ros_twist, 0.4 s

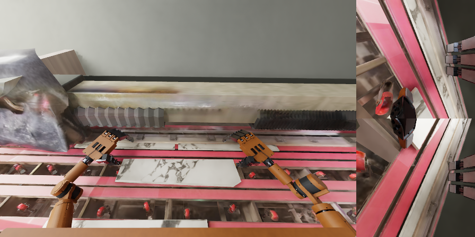R 535 -382 27, 3 9 -100, -92 40 1, 114, tips -121 -32 148, -225 -161 110, -203 -194 106, -175 -220 93. L 543 371 27, 3 -8 -100, 95 30 0, 115, tips -124 40 144, -208 171 111, -182 200 110, -153 225 98. Base. Camera 84 1 716, 77 -1 -63, 0 -100 1

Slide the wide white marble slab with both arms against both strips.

right_twist: {linear: {x: 0.018, y: 0.001, z: 0.003}, angular: {x: 0.00, y: 0.00, z: 0.00}}
right_gripper: {position: 0.114}
right_thumb: {thumb_x: 0.005, thumb_y: 0.009, thumb_z: 0.005}
right_index: {index_x: 0.000, index_y: 0.000, index_z: 0.000}
right_middle: {middle_x: 0.000, middle_y: 0.000, middle_z: 0.000}
right_ring: {ring_x: 0.000, ring_y: 0.000, ring_z: 0.000}
left_twist: {linear: {x: 0.025, y: 0.004, z: 0.001}, angular: {x: 0.01, y: 0.00, z: 0.00}}
left_gripper: {position: 0.114}
left_thumb: {thumb_x: 0.000, thumb_y: 0.002, thumb_z: -0.001}
left_index: {index_x: 0.000, index_y: 0.000, index_z: 0.000}
left_middle: {middle_x: 0.000, middle_y: 0.000, middle_z: 0.000}
left_ring: {ring_x: 0.000, ring_y: 0.000, ring_z: 0.000}
cmd_vel: {linear: {x: 0.000, y: 0.000}, angular: {z: -0.015}}
